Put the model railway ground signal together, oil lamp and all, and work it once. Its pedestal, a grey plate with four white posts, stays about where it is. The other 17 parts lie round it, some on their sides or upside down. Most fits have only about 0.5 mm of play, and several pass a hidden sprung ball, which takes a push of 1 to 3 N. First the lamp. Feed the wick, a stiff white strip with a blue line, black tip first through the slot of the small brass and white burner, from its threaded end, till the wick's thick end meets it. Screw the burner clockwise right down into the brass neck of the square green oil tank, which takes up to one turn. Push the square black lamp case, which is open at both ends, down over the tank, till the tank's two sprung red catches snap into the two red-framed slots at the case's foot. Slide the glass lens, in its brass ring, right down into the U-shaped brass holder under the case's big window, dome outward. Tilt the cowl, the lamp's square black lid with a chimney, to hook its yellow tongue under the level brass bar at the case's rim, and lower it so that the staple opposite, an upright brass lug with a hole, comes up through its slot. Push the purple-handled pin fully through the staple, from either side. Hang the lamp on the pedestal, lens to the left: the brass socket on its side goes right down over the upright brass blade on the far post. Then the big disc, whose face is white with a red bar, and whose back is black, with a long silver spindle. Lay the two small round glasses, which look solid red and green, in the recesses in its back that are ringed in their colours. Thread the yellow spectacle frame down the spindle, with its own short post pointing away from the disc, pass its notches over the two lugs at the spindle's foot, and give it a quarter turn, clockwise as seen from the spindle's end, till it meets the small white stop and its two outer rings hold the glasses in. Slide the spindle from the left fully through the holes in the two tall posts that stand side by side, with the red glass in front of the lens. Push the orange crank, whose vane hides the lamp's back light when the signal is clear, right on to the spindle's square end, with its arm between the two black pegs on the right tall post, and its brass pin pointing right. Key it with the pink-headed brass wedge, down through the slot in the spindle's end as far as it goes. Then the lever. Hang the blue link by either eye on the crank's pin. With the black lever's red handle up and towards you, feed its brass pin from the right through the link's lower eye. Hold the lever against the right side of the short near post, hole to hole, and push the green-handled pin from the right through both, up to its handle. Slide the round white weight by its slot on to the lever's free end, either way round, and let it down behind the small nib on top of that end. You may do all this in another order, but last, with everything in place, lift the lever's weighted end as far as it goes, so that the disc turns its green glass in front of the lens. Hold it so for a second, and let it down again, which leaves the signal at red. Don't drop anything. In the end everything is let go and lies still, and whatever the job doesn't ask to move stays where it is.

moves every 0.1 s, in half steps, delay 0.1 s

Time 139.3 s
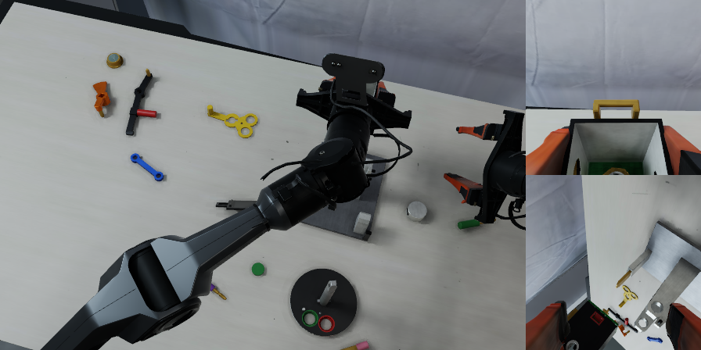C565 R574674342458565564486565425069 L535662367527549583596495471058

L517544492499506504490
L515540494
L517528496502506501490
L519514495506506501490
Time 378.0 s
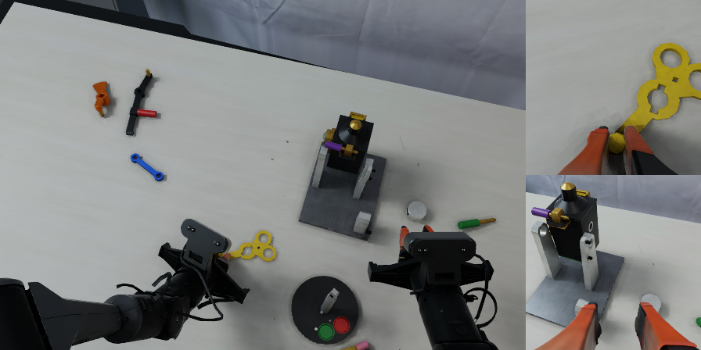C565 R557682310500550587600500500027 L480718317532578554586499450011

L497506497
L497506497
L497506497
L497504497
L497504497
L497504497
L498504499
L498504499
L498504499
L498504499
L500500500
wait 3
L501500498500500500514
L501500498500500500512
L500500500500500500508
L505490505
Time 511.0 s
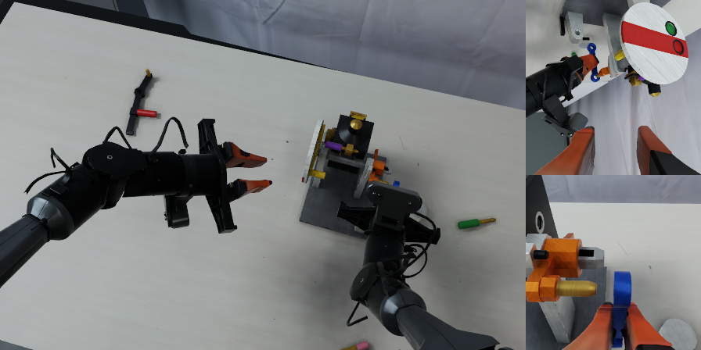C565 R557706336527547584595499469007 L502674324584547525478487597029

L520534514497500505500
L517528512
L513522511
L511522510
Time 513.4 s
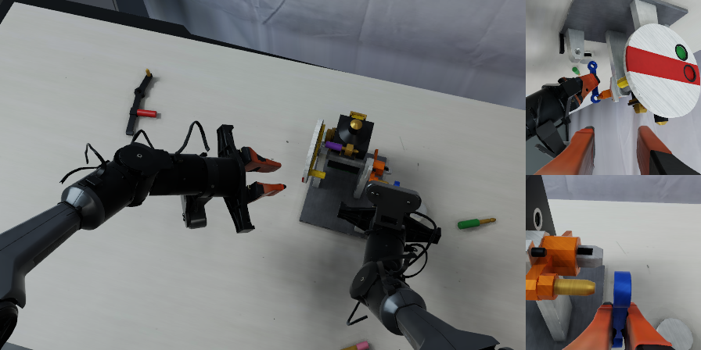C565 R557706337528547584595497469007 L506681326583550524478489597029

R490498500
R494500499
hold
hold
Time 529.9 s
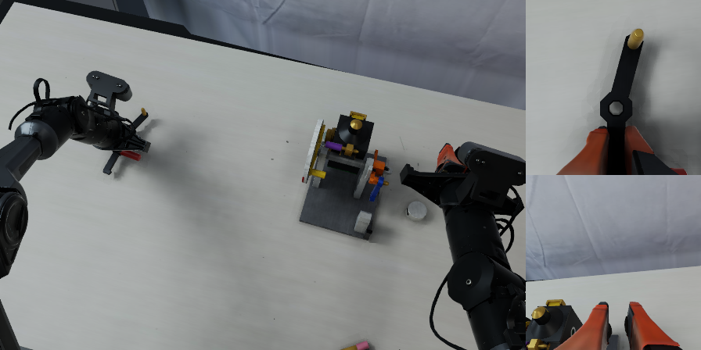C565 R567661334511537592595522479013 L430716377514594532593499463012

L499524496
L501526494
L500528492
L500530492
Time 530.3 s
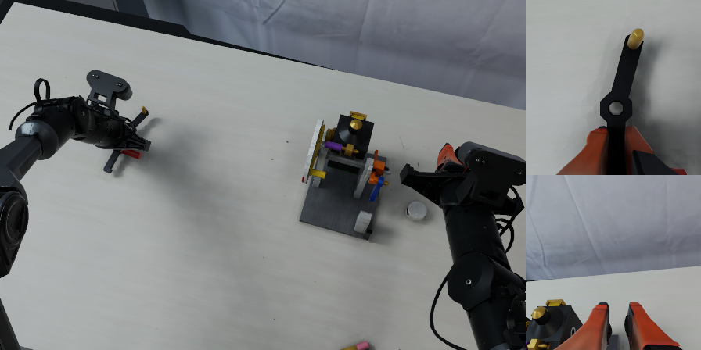C565 R567661334511537592595522479013 L430716378514593533593499463012

L500532490
L500530490
L500526490
L500524490
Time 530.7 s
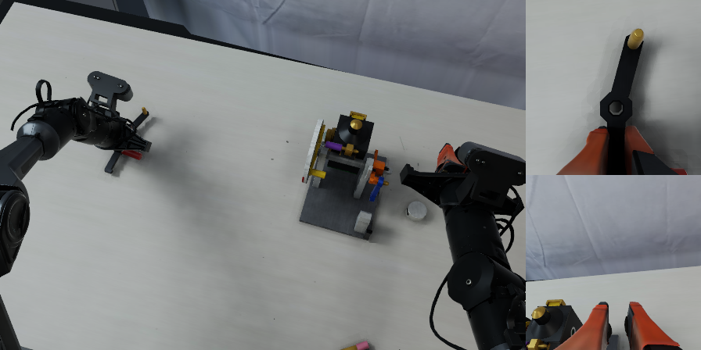C565 R567661334511537592595522479013 L430717378514593533593499463012

L500522490
L500522490
L500518490
L501512494
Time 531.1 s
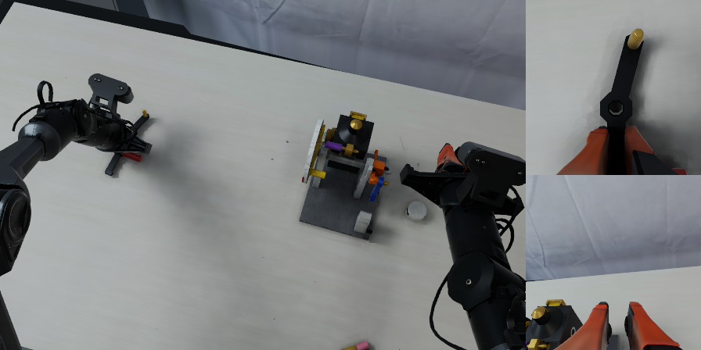C565 R567661334511537592595522479013 L430719377514594531593499463012

L501504498
L501504498
L500504498
L500504498
hold
L500504498
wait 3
L500500502500500500514
L501498504500500500513
L501498504500500500509
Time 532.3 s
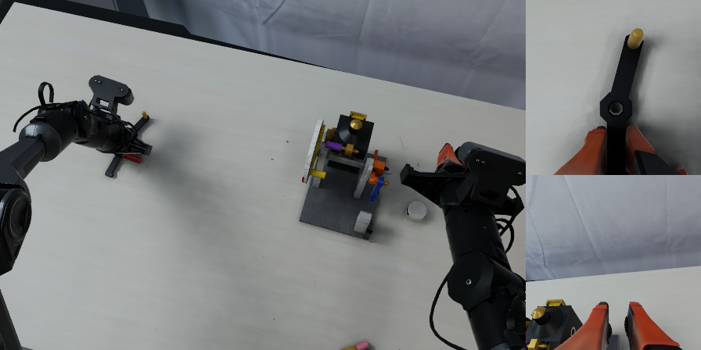C565 R567661334511537592595522479013 L430720376514594531593498463023

L501494506
L500480500
L497468495
L495454489
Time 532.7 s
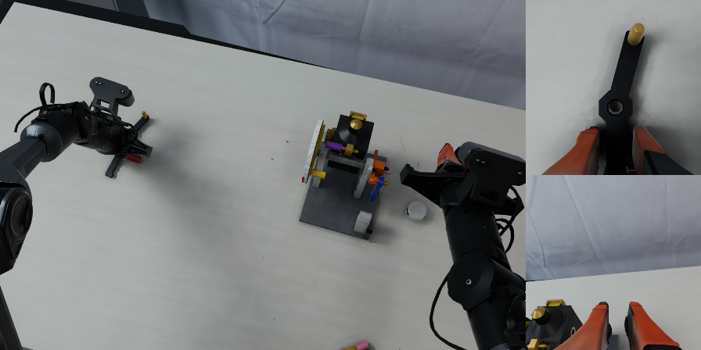C565 R567661334511537592595522479013 L430720376514594530593498463023

L494438483
L497426480498496499500
L498420476495488497500
L502432475491478496500
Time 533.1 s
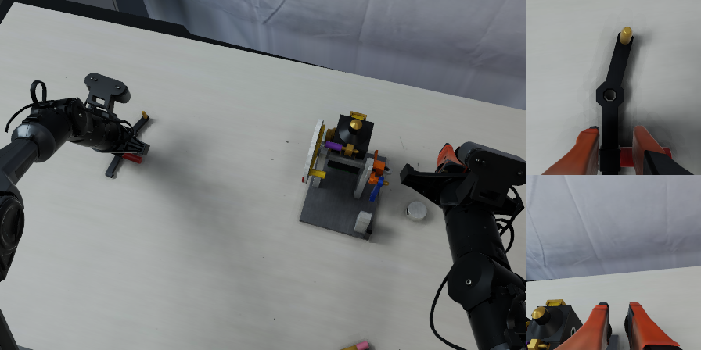C565 R567661334511537592595522479013 L429712372514595529594496467023

L505442478489470497500
L508454484489464497500
L513462485487460497500
L513468487489458498500
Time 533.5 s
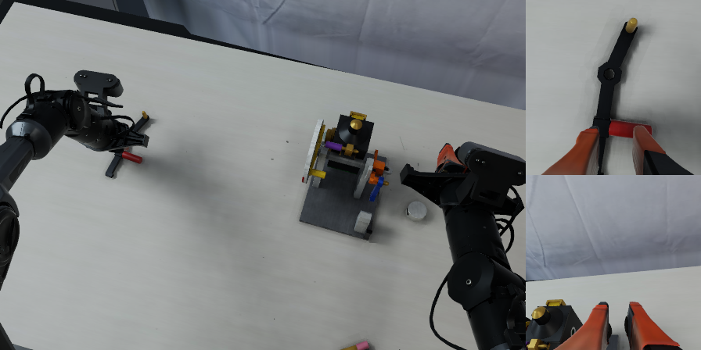C565 R567661334511537592595522479013 L430708369511596524598493484023

L512472489489456498500
L510476491490454500500
L509478494490454502500
L508482492492454502500
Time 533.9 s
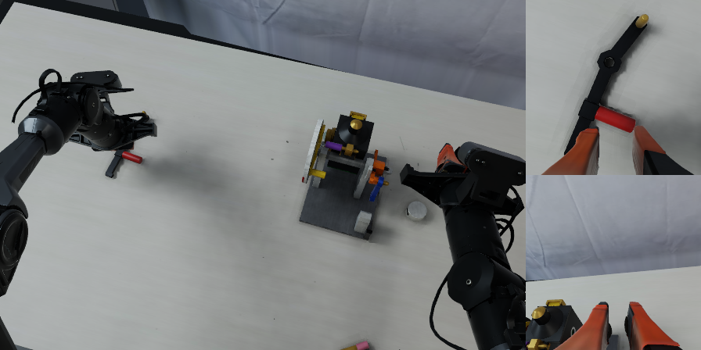C565 R567661334511537592595522479013 L431706366505598520599492513023

L506488492493454504500
L504488493493454506500
L505488495495452505500
L504486493498452507500
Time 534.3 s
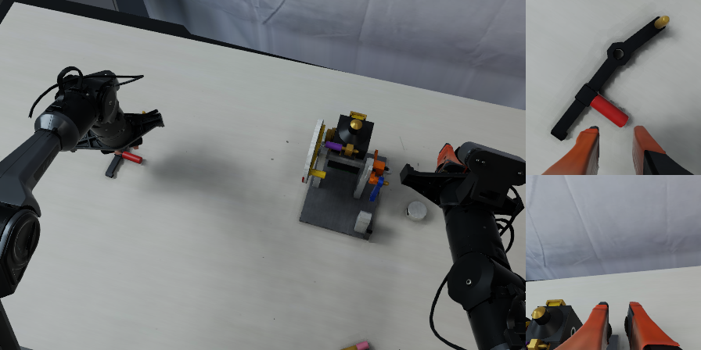C565 R567661334511537592595522479013 L433706363498599517592495539023

L502484493499452506500
L501482496500452508500
L501482498502452508500
L501484496502452510500
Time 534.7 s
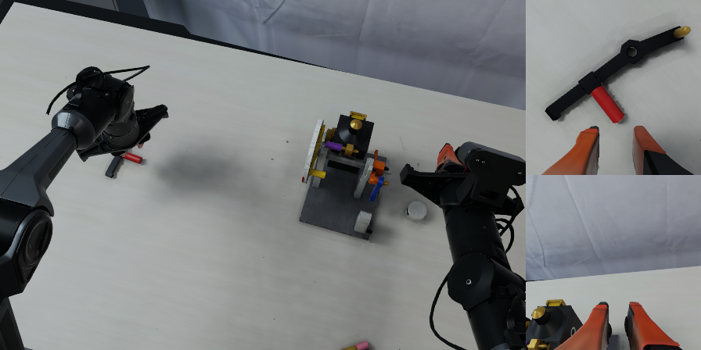C565 R567661334511537592595522479013 L434706361491598516579498561023

L499484496504452509500
L499484496507454511500
L498484499509454510500
L496486501511452510500
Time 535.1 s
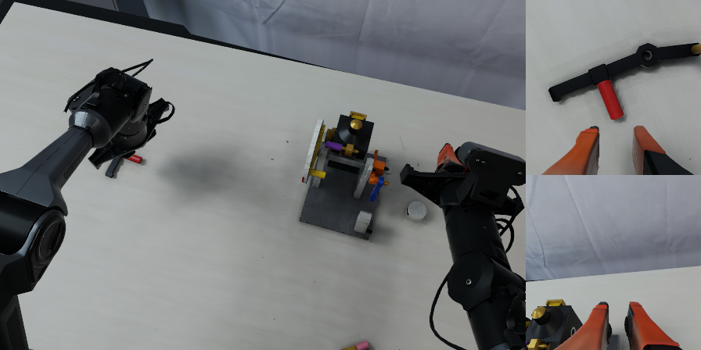C565 R567661334511537592595522479013 L435705359484597515564499577023

L496488501511452510500
L492494502511462510500
L490498502508474508500
L488500503506482507500
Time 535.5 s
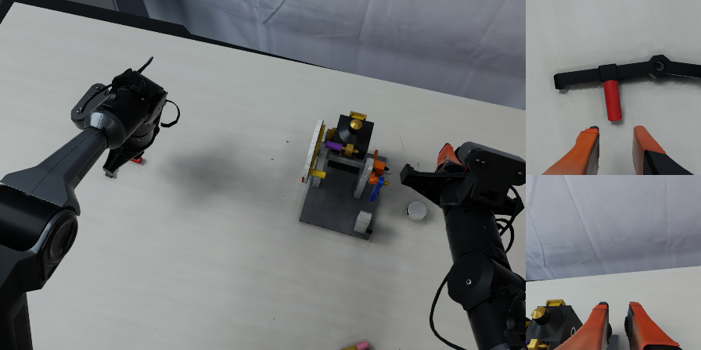C565 R567661334511537592595522479013 L436707358477596516546496589023

L489502505506484507500
L489504505506484507500
L491502504505486505500
L493496506505492505500
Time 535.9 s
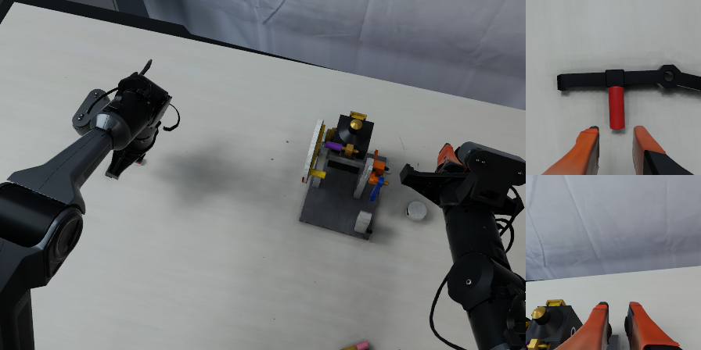C565 R567661334511537592595522479013 L435709357474595515538496593023

L495492505505496503500
L495488505
L497488503
L495488503
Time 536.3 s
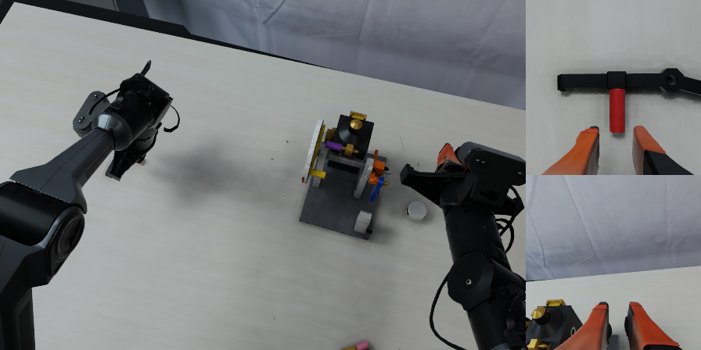C565 R567661334511537592595522479013 L435709358473595515537496593023

L495488503
L497490503
L499490502
L500492502
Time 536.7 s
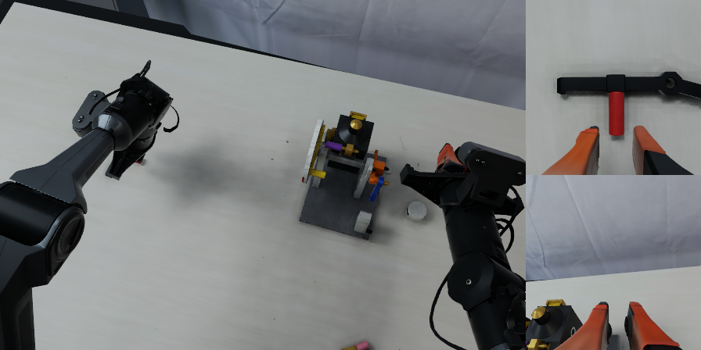C565 R567661334511537592595522479013 L435709358472595516537495593023

L500492502
L500494500
L500494500
L500494500
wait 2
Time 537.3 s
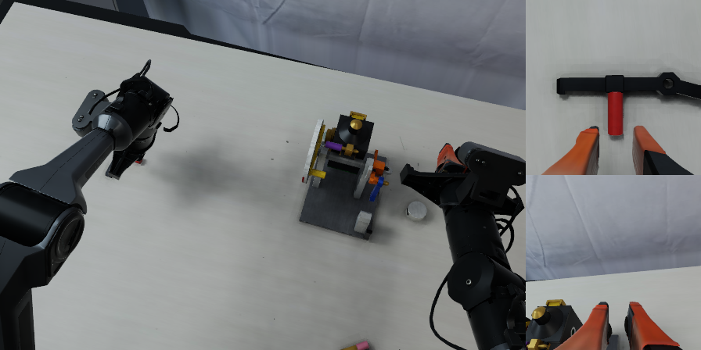C565 R567661334511537592595522479013 L435708358472595516537495593023

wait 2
L493518506498498500510
L488532509496498501510
L488532509496498501505
L487540507
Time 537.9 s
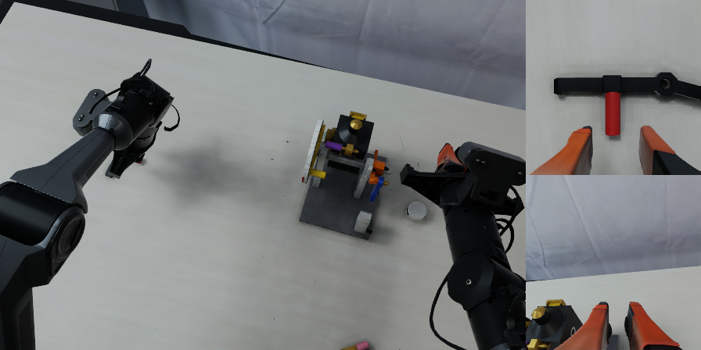C565 R567661334511537592595522479013 L435710359472595516537496593032

L485540508
L488540509
L487538507
L488534501
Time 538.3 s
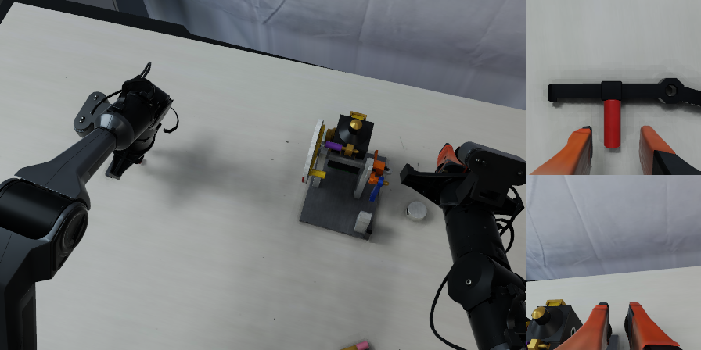C565 R567661334511537592595522479013 L434713360472595516537495593032

L487534499
L487534499
L488536501
L488534501
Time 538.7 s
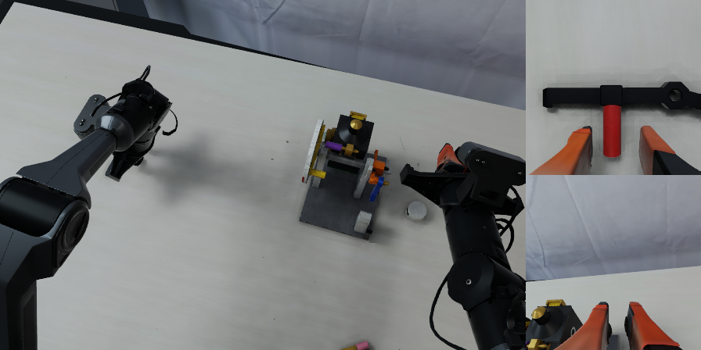C565 R567661334511537592595522479013 L433715360472595516537496593032

L490530500
L491526498
L491522498
L491522496
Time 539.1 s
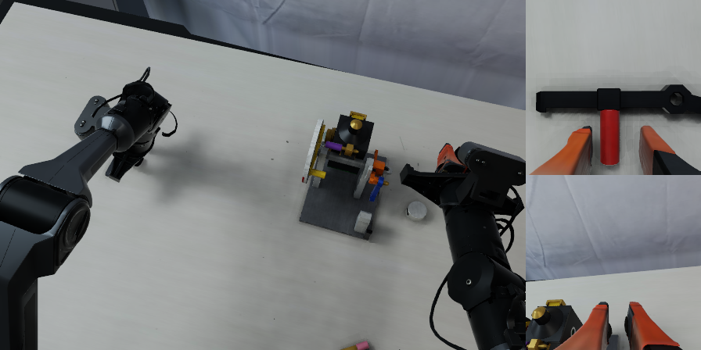C565 R567661334511537592595522479013 L433717360472595516537495593032

L491522496
L491520496
L493516498
L498510499
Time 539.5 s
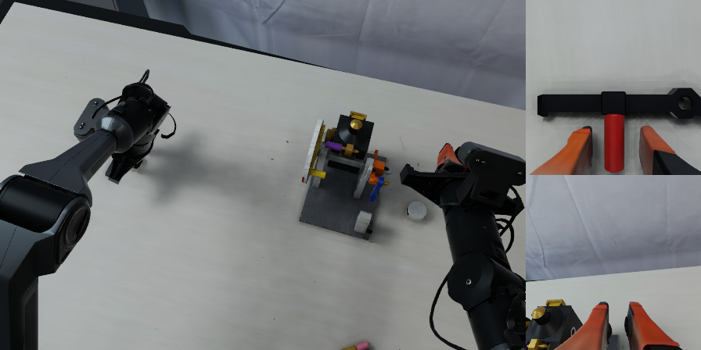C565 R567661334511537592595522479013 L432719360472595515536496593032

L500504500
hold
L500500500498500500468
L500500500498500500468
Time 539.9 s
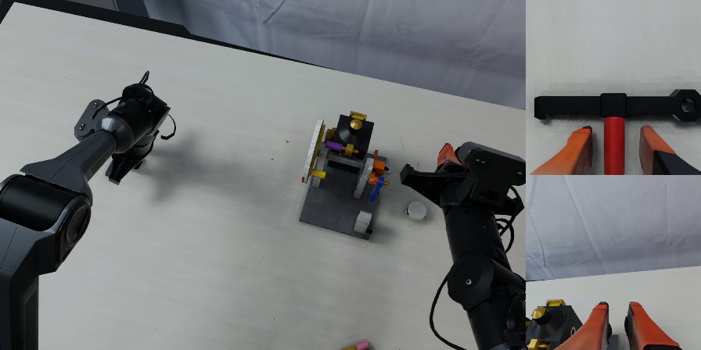C565 R567661334511537592595522479013 L432720360472595515536496593016

L500498500500500500482
L500498500500500500487
L500498500500500500487
L500498500500500500487
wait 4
R493514506494498508521 L500486500
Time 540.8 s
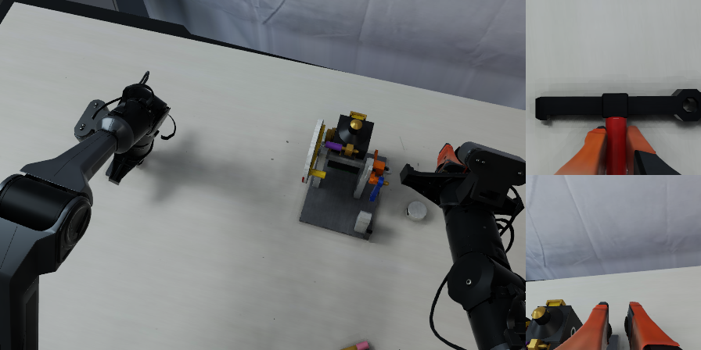C565 R567661334511537592595522479013 L432720360472595515536496593013

R485528514487496515521 L500472502
R477548522477496526511 L500456500
R473568525469498532500 L500442502
R476578520463502534500 L498424499503500497490
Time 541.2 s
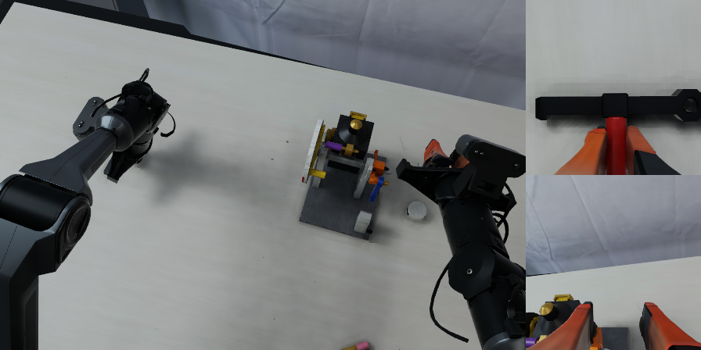C565 R563666337503548588592534478034 L431715360471595514536498593013

R481582515460506530500 L495412495505500497490
R491578506460510522500 L486408483511498495490
R497574503463510517500 L477410473515496494490
R498560500470508513500 L476428471515496494490
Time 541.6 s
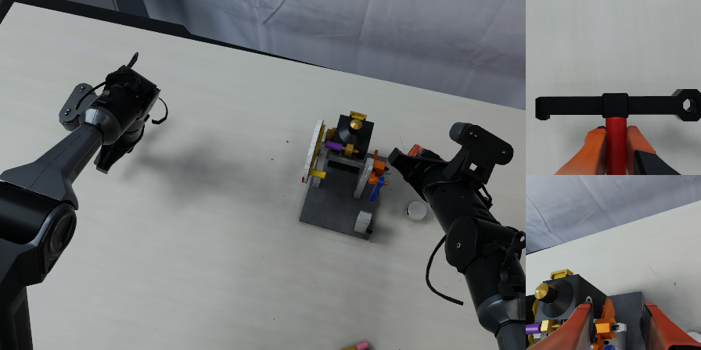C565 R561677338500565576585541465034 L428701357472594518535493593013

R503558497472512511500 L472442461517494494490
R509560496470514511500 L466448455520494491490
R511552495473514509500 L472454461521494493490
R516558490469518508500 L484468483517498494490
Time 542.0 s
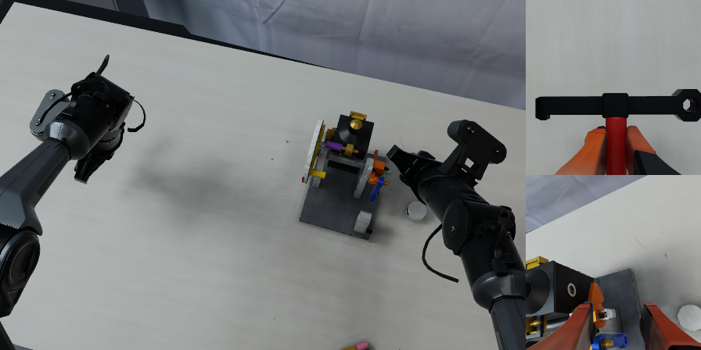C565 R562685338501575566579540453034 L423694349474594523531485594013

R524562488466524506500 L496480499512500497490
R533564484464530505500 L501490506508502498490
R538566480464532503500 L501492506506502499490
R544562477465534498500 L501490504
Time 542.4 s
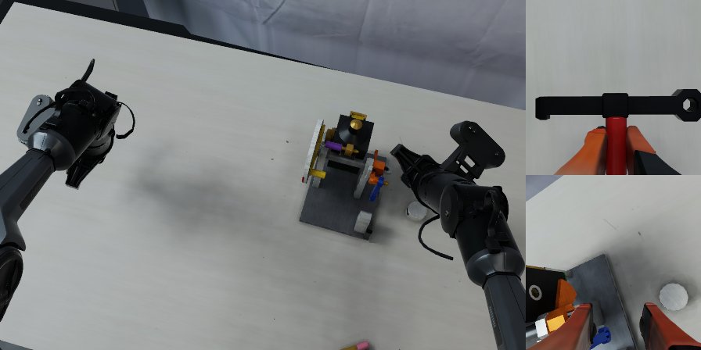C565 R566693336507586551568533435034 L423694349475593525531483594013

R550558476466538496500 L501490504
R554552475469540493500 L501492504
R557548474471540491500 L500496502
R559544473472542488500
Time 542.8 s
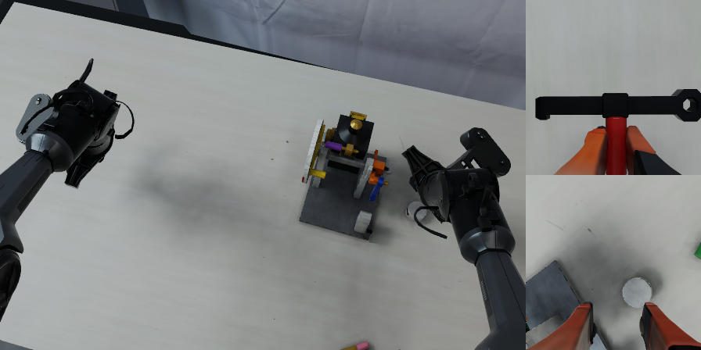C565 R572700333518592536555522419034 L423693349476593527532481593013

R561542473474542488500
R563540470478542485500
R561536473482540484500
R548530478484530485500
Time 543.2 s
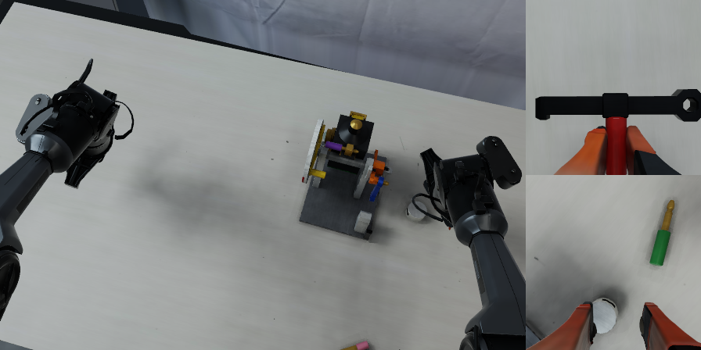C565 R582706330531593520534508406034 L423693349476593527531481593013

R541526482489522488500
R534526486491516490500
R532526486491514490500
R528524487492512492500
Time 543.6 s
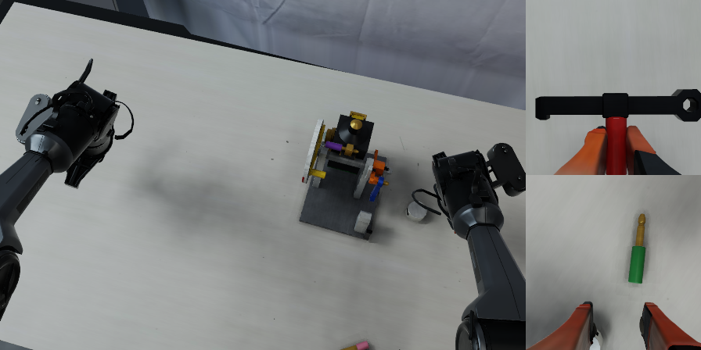C565 R586709329536592515526505404034 L423693349476593527531481593013

R524520488492510494500
R522518489492508494500
R522518489492508494500
R524518488494508491500
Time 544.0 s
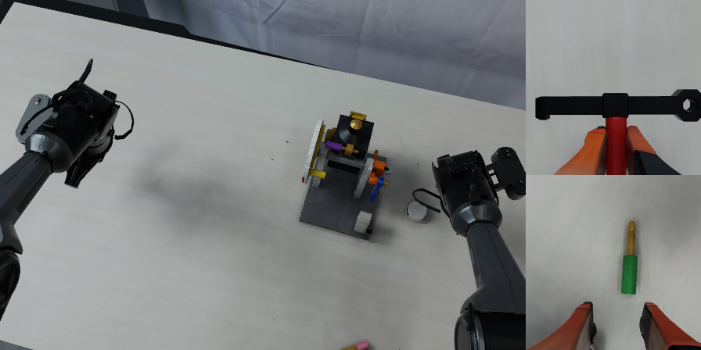C565 R588711329538592512522503403034 L423693349476593527531481593013

R520516489494508493500
R516512490495504495500
R512510491495502495500
R510508491495502495500
